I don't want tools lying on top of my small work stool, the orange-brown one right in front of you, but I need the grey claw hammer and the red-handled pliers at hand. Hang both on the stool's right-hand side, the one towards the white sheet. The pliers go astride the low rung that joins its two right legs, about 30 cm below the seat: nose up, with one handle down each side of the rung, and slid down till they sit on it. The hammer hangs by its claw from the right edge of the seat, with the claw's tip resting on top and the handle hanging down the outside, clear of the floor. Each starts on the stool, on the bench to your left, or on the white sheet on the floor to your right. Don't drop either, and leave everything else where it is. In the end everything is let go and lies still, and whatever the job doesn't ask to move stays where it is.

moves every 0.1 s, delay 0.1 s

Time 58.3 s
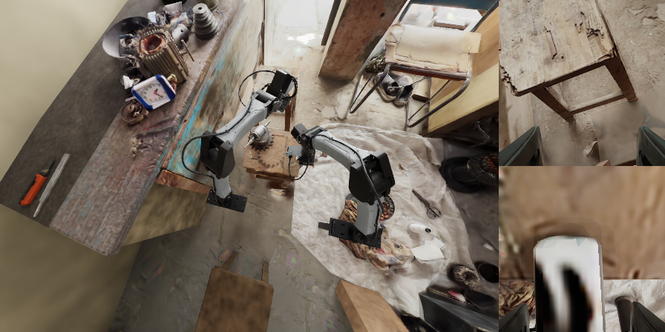C572 R557702319516599497521499598060 L522650378521569569583525450055

R494459501
R493450501
R493448498
R496456493
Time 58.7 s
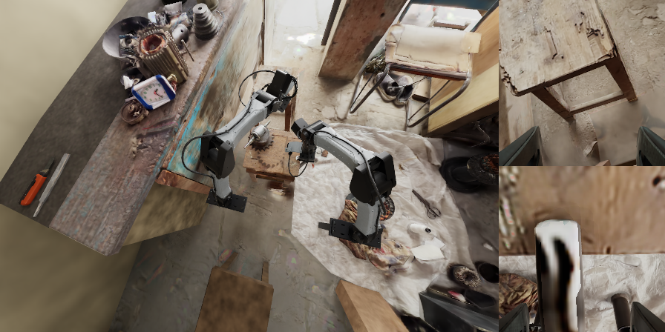C572 R556690322514599500522497598060 L522650378521569569583525450055

R498464492
R499477490497500499500
R499485490
R498492491
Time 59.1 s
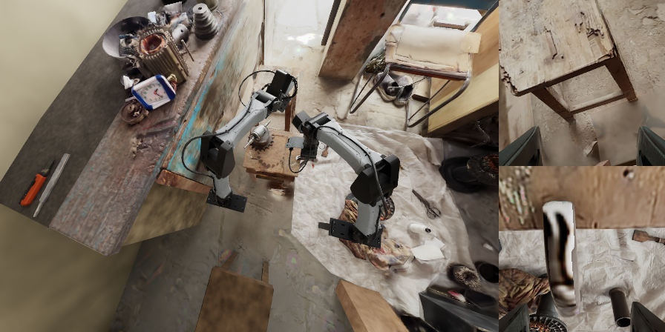C572 R556684322514599499522498598060 L522650378521569569583525450055

R497492494
R496492496
R496492496
R496493497
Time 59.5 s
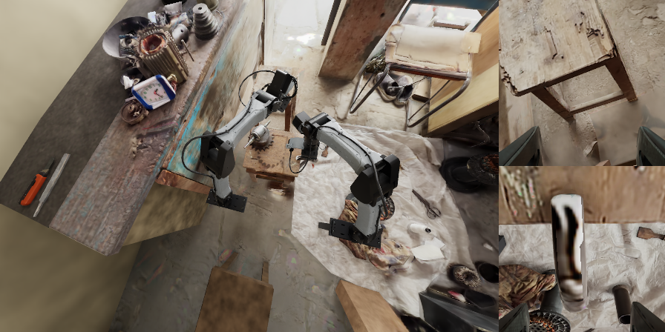C572 R556683320515599497522500598060 L522650378521569569583525450055

R497494499
R499496500
R500497501
hold
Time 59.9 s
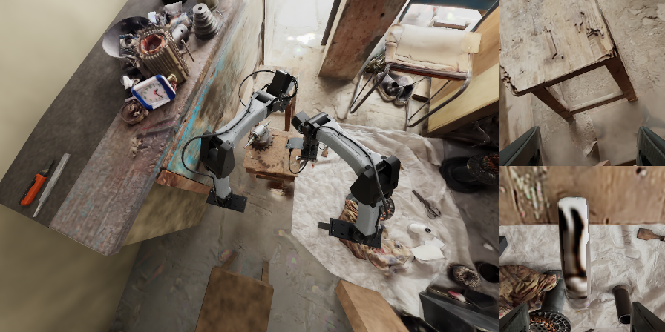C572 R555681320515599497522499598060 L522650378521569569583525450055

hold
hold
hold
hold
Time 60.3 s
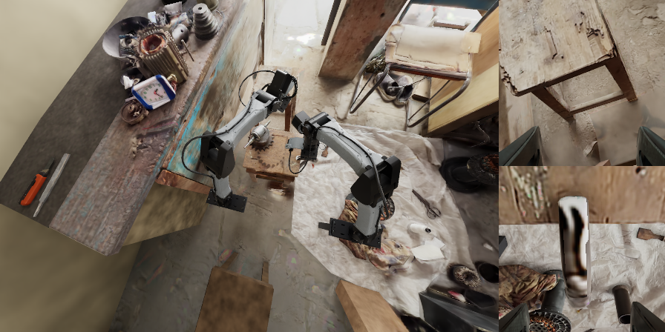C572 R555681320515599497522499598060 L522651378521569569583525450055

hold
hold
hold
hold
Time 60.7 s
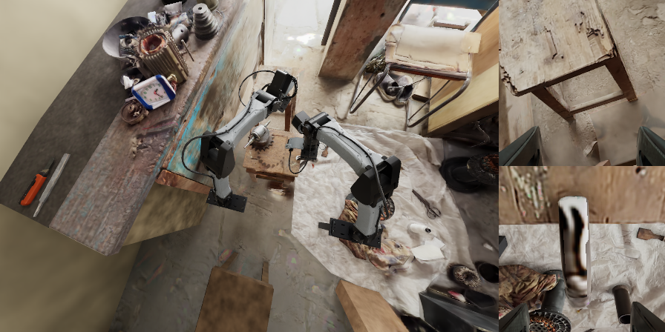C572 R555681320515599497522499598060 L522651378521569569583525450055

hold
hold
hold
hold
